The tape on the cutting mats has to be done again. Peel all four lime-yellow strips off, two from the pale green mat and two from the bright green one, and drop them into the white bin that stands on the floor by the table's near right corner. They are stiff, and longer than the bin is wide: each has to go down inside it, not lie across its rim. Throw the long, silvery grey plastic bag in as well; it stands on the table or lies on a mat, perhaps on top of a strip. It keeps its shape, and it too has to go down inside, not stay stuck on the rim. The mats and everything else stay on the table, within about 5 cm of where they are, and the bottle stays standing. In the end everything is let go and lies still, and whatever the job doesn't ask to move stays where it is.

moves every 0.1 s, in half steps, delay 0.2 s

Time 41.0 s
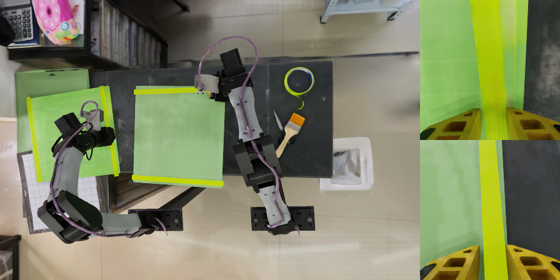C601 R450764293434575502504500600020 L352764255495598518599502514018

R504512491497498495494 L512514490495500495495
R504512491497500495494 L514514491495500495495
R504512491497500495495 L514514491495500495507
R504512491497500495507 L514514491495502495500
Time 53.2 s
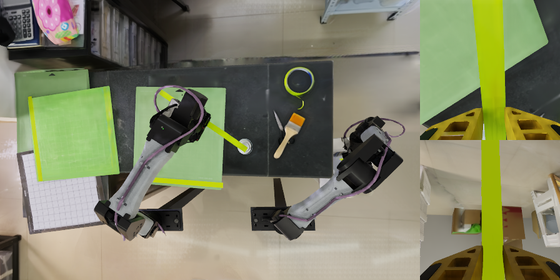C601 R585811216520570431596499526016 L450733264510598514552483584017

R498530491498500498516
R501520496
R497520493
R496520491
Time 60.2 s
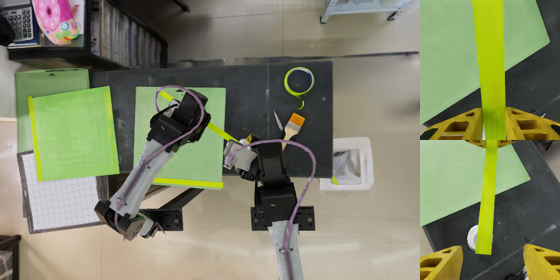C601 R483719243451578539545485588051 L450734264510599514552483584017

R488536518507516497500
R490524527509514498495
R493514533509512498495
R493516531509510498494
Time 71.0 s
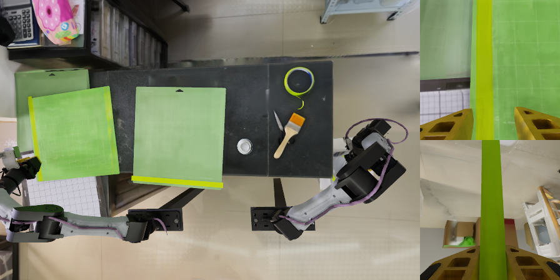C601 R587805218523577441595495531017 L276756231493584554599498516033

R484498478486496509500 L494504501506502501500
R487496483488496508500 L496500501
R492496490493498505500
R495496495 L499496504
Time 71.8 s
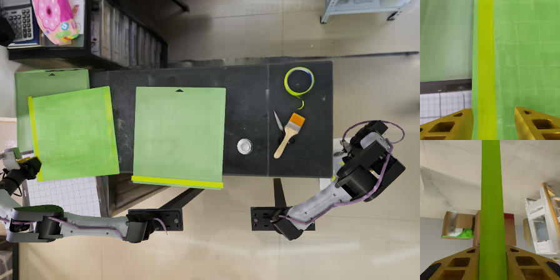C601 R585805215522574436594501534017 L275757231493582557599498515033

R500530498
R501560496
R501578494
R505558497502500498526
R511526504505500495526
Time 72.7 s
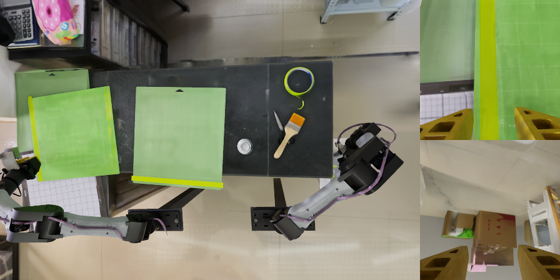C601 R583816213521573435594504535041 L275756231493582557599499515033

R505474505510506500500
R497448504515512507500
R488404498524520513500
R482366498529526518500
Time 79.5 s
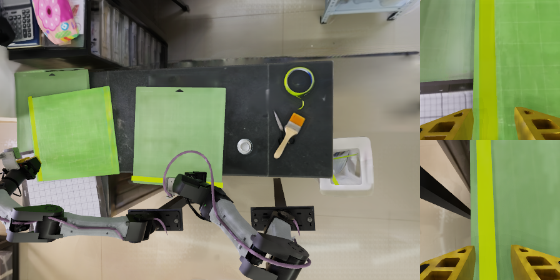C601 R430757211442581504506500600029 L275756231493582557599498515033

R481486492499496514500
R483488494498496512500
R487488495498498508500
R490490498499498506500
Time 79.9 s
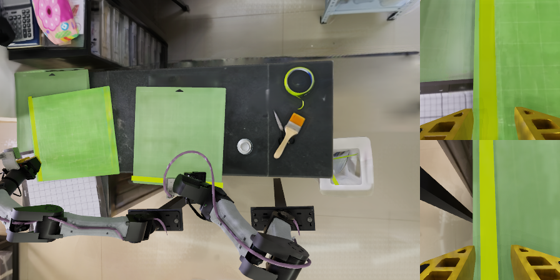C601 R429756211440580503505501600029 L275756231493582557599498515033

R494494499
R498496502
hold
hold
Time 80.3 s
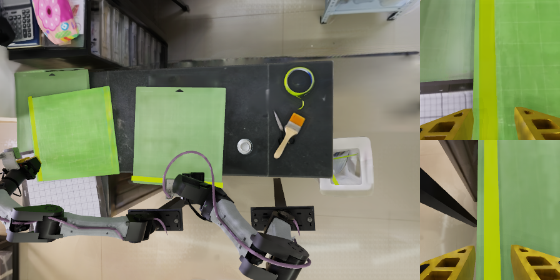C601 R427755210437578501504501600029 L275756231493582557599498515033

hold
R500516502 L498512500500500500495
R500528500 L496522499500500500495
R502538500 L494530499
R504538499 L496532499
R502530500 L498534498
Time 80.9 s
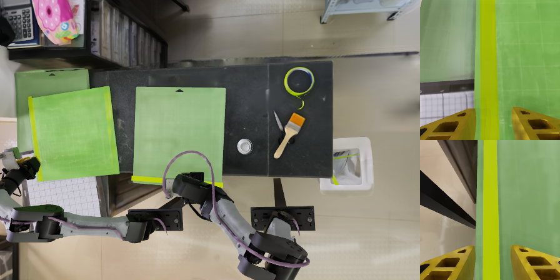C601 R427757210436577501503501600029 L274757231492582557599499515028

R500522502 L500532498
R500520502 L503530496
R502524500 L505532497
R502526498 L507536495
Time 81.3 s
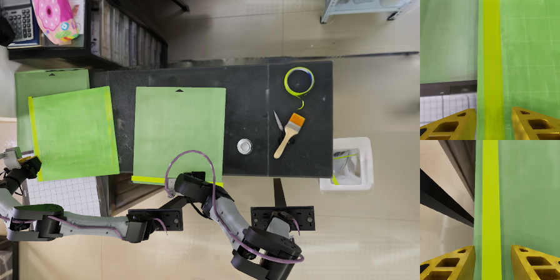C601 R427760210437577501503501600029 L273759231492582557599500515028

R504522499 L507534495
R504520499 L507534495
R504518499 L507534495
R504516499 L507530495
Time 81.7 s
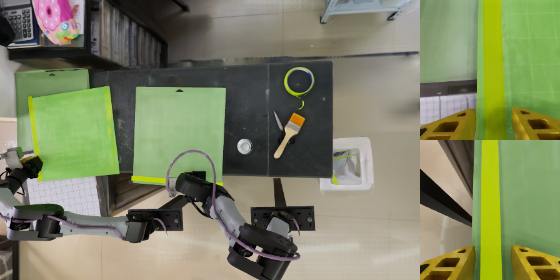C601 R427763210436577501503501600029 L273761231491582557599500515028

R507516497 L507526495
R504514499 L507522495
R506512499 L507520495
R507514497 L507520495
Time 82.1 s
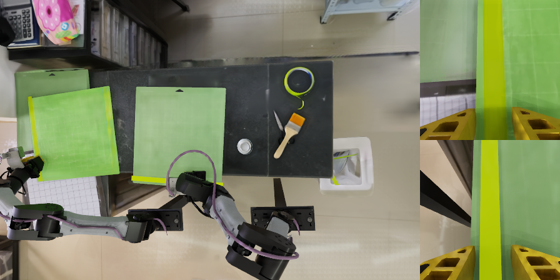C601 R427763210436577502503501600029 L273763232491582557599500515028

R507512497 L507520495
R507512497 L507520495
R504508499 L507520495
R504508499 L507520495
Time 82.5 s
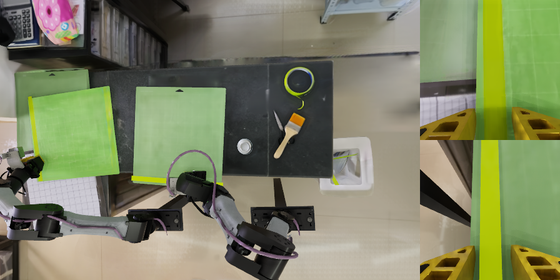C601 R427764210436577502503501600029 L273763232491581558599500515028

R504508499 L507520495
R504506499 L507520495
R504506499 L507520495495500497500
R504506499 L507518495495500497500
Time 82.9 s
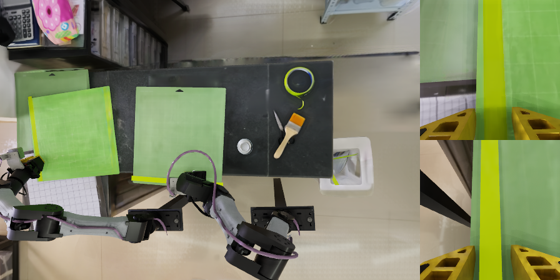C601 R427764210436577502503501600029 L273763231492580559599499515028

R504506499 L507520495492500498500
R504506499 L507520495492500498500
R504506499 L507518495492500498500
R504506499 L506518493492500498500
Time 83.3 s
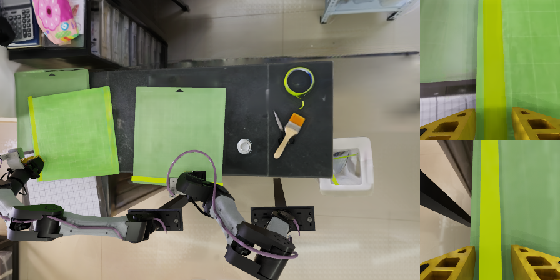C601 R427764210436577502503501600029 L273763231492580560599499515028

R504506499 L506518493492500498500
R504506499500502498495 L506518493492500498495
R504506499500502498495 L506518493490500498495
R505506497498502498494 L506518493490500498494
R505506495499500496494 L506518493490500498494
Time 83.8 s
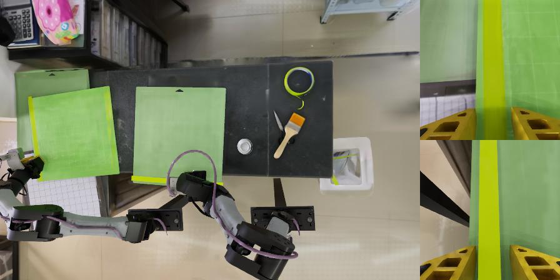C601 R427764211436577502504500600026 L273763231492579561599499515027

R505506495499500496494 L506518493490500498495
R507506495499500496494 L508518493491500496494
R507506497499500496494 L508518493491500496495
R507506497499500496494 L508518493493500496494
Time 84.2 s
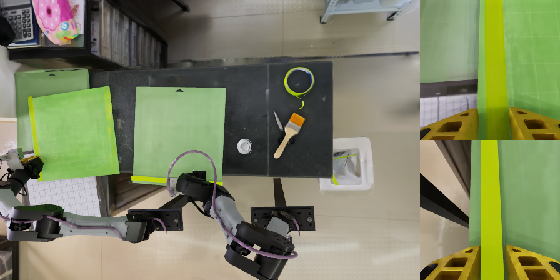C601 R426764211435576503504500600019 L273762231491579561599499515023

R507506497499500496494 L506516493493500496495
R507506497499500496495 L508516493493500496495
R507506497499500496495 L508518493493500496507
R507506497499500496507 L508516493493500496500
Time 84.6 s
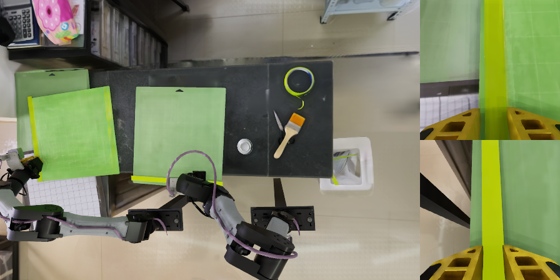C601 R426764210435576503504500600016 L273762231491579560599500515021

R506506499 L508518493493500496500
R506504499 L508518493493500496500
R504504499 L509518494493500496500
R504504499 L509518494493500494500
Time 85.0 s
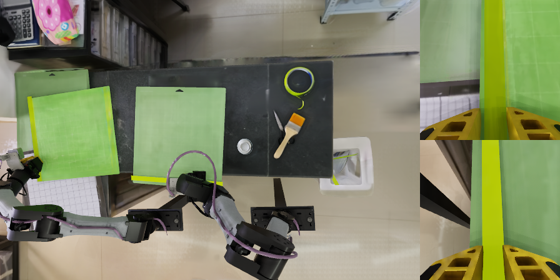C601 R426764210436576503504500600016 L272762231491579560599500515020

R504504499 L509518494493500494500
R504502499 L509518494493500494500
R504502501 L509516494493500496500
R504502501 L509516494493498496500
R504504499 L509518494493498494500
R504502499 L509518494493498494500
R504502499 L511518494493498494500
R504502499 L511518494493500494500
R504502499 L511518494493498494504
R504502499 L511518494493498494500
R504502499 L511518494493498494500
R504502499 L511518494493500492504
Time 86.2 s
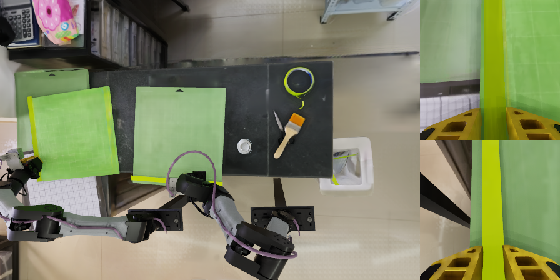C601 R426764210436577503504500600016 L272762231490579560599501515018

R504502499 L511518494493500494500
R504502499 L509516494493500494500
R502502498 L509516494493498494500
R502502498 L509516494493498494500
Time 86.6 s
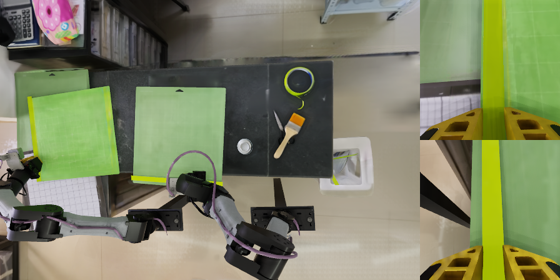C601 R426764210436577503504500600016 L272762231490579560599501515016

R502502498 L509518494493498494500
L509516494493498494500
L509516494493498494500
L509516494493498494500
L509516494493498494500
L509516494493498494500
L509516494493498494500
L509516494493498494500
L509516494493498494500
L509516494493498494500
L509516494493498494500
L509516494493498494500
L509516494493498494500
L509516494493498494500
L509516494493498494500
R502472500 L509516494493498494507
R502442500 L509516494493498494500
R500414502 L509518494493498494500
R481414510504500509500 L509518494493498494500
R473392523501506525500 L509516494493498494500
R471376531499512535500 L509516494493498494500
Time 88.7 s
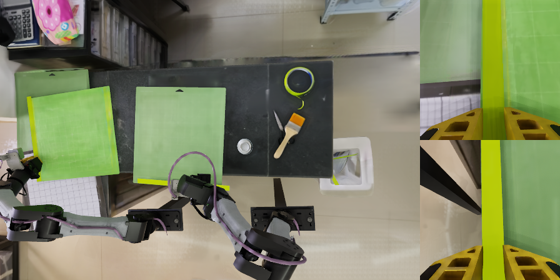C601 R434763207446584498505505600016 L272762231490579560599501515016

R470364535497514542500 L509516494493498494500
R476362544492522549500 L509516494493498494500
R486368548485528554500 L509516494493498494500
R475390542490520549500 L509516494493498494500
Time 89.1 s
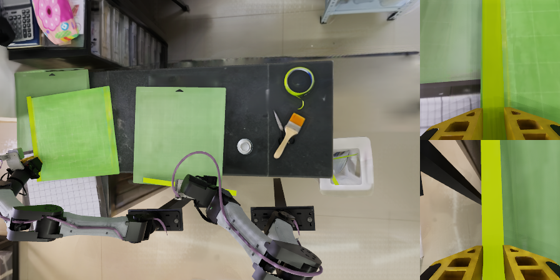C601 R440756207449586496511511599016 L272762231490579560599501515016

R485400542489522551500 L509516494493498494500
R497410544489524551500 L509518494493498494500
R512406558489534555500 L509516494493498494500
R515398566492536558500 L509518494493498494500
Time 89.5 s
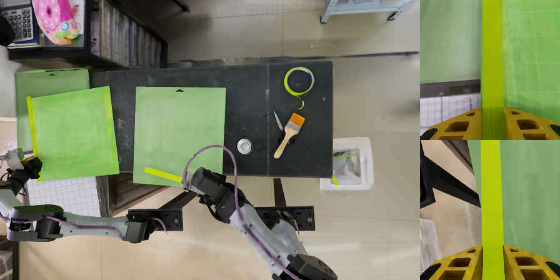C601 R447748210442581495526525593016 L272762231490579560599501515016

R491406553502522551500 L509518494493498494500
R489412551506518548500 L509516494493498494500
R490416549509516547500 L509518494493498494500
R498416557511520545500 L509516494493498494500
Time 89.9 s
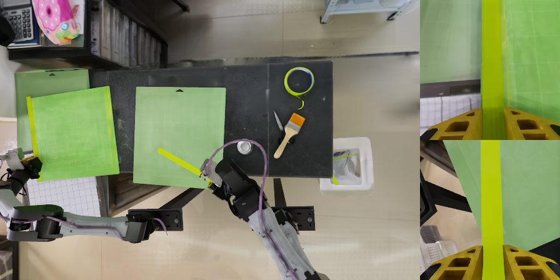C601 R456744215433574499543540581016 L272762231490579560599501515016

R487418552518512541500 L509516494493498494500
R482420549522508539500 L509516494493498494500
R484424550525506538500 L509518494493498494500
R487424552525510536500 L509516494493498494500
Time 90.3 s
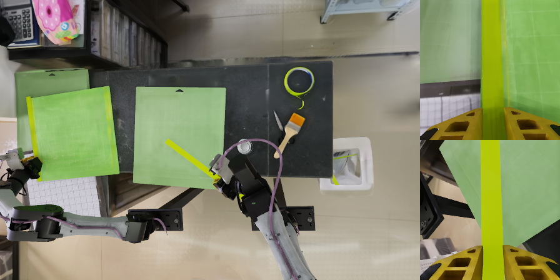C601 R460742218428569501549550571016 L272762231490579560599501515016

R487424554528508534500 L509518494493498494500
R483424552530506533500 L509518494493498494500
R485428552530506531500 L509518494493498494500
R485428550531504529500 L509516494493498494500
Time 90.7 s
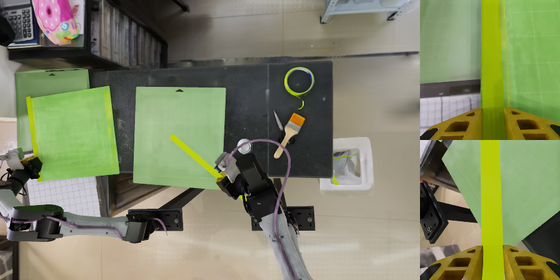C601 R463740219425566504552555566016 L272762231490579560599501515016

R485428552531504529500 L509516494493498494500
R482430549533502527500 L509518494493498494500
R478430546535500526500 L509518494493498494500
R476432546536498524500 L509516494493498494500
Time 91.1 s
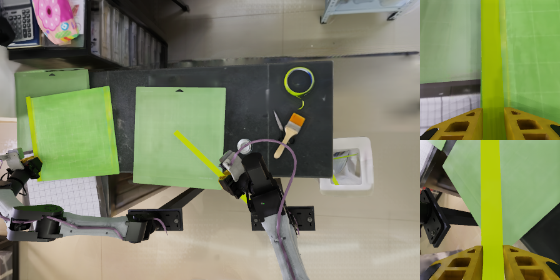C601 R465740220423564506554558561016 L272762231490579560599501515016

R476432546536496524500 L509516494493498494500
R476434548536496524500 L509518494493498494500
R476434548536496524500 L509516494493498494500
R476436548538496522500 L509516494493498494500
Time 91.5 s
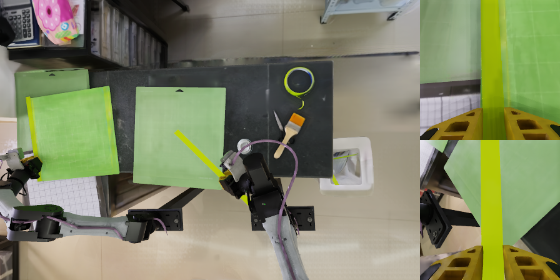C601 R465739220423563506553559560016 L272762231490579560599501515016

R478440546537498518500 L509518494493498494500
R480448545534498515500 L509518494493498494500
R486460540529500510500 L509516494493498494500
R490474531521500506500 L509516494493498494500
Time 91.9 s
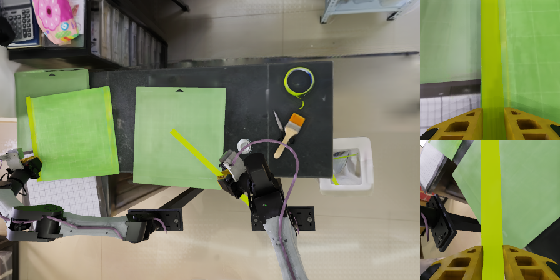C601 R463735221419558509549559564016 L272762231490579560599501515016

R494486521514502503500 L509516494493498494500
R497492516510502502500 L509518494493498494500
R498496510506502501500 L509518494493498494500
R499498506 L509518494493498494500
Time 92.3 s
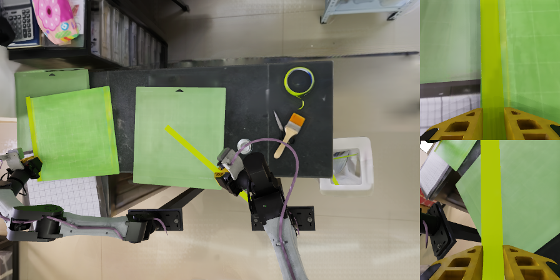C601 R462731225417554513547555569016 L272762231490579560599501515016

L509516494493498494500
R502504500 L509518494493498494500
R502504500 L509518494493498494500
R502504500 L509518494493498494500
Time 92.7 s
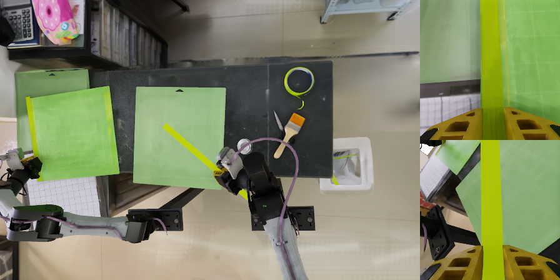C601 R461731226416553515546554571016 L272762231490579560599501515016

R502504498 L509518494493498494500
R502504498 L509518494493498494500
R502504498 L509516494493498494500
R500504498 L509516496493498494500
R500504498 L509518494493498494500
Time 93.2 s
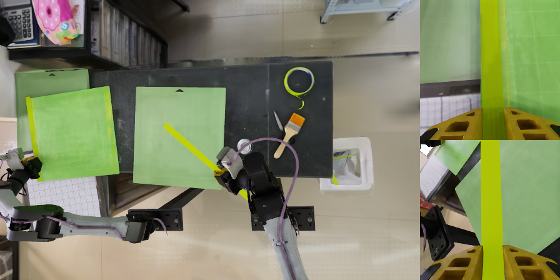C601 R461731226416553515547554570016 L272762231490579560599501515016

R500504498 L509516494493498494500
R525496509494512507500 L509500494493498494500
R548490522489526514500 L509484494493498494500
R568484528483536523500 L513462495493500492500
R568484518482536529500 L517440495493502492500
R563490509479534530500 L523416499498504491500
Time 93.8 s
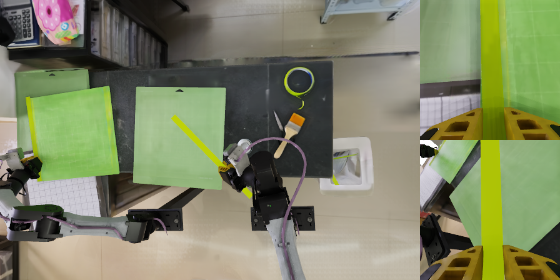C601 R467729231418551524553555564016 L272762231490580559599501515016

R560492504479534532500 L523392505505508495500
R560492506479534532500 L543398517511518498500
R560494506479534534500 L562408525516526499500
R560496506480534535500 L581414531520534500500
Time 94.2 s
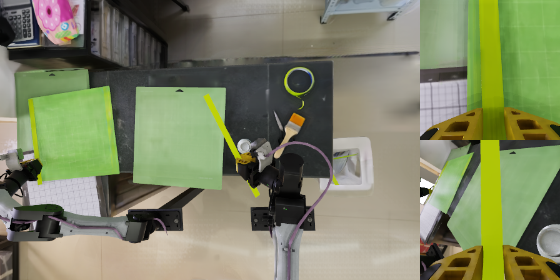C601 R480727236420543542560566546016 L276759229497585553599495514016

R560498506482534535500 L588404537526538501500
R562502505482534535500 L588392541533538509500
R564504505482534537500 L585388542536538512500
R562506505482532537500 L583386544536536514500
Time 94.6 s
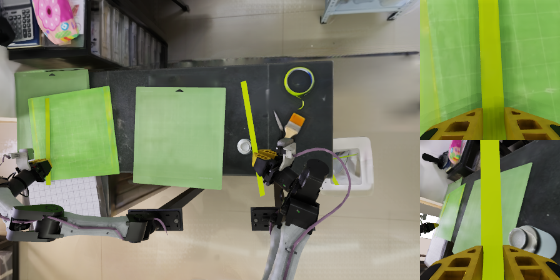C601 R493725240428537559559576526016 L289761229511585551599487500016

R561510502482532537500 L576384547536536516500
R537508498488520530500 L554394544534526515500
R538508496490520529500 L557398542532526513500
R546510497490524531500 L563402542532526511500
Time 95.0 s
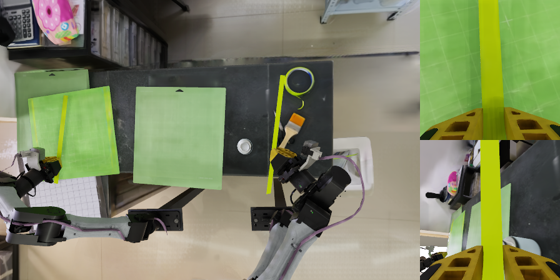C601 R506726243438532571552585506016 L304757231522583552597486482016

R538510496492520527500 L553406538529520508500
R542514494490522529500 L561404539529522508500
R548516496490524529500 L567404543529524508500
R540512496495520525500 L556410536529520508500
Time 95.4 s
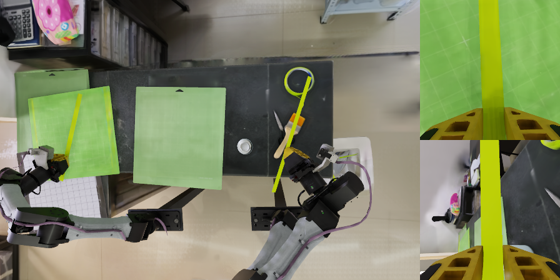C601 R515727243445531578542591494016 L314754233528581551594486469016

R546512495494522527500 L563410540529522506500
R551514492494524529500 L567412541529522506500
R540512492495520525500 L558416537528518504500
R547514491495520525500 L565414540528520504500
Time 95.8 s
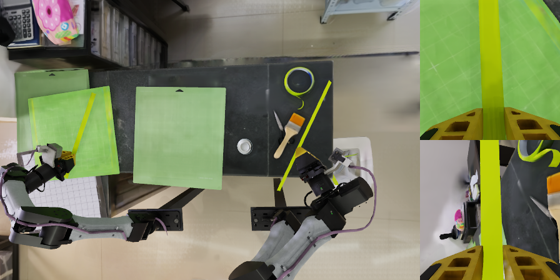C601 R524730243454530584530594483016 L324752235535580549590487458016

R553514491496522528500 L569414543530522504500
R546510493497520524500 L560418537528516504500
R551510490497522524500 L567416541528520502500
R555510489499524524500 L571418541528522502500
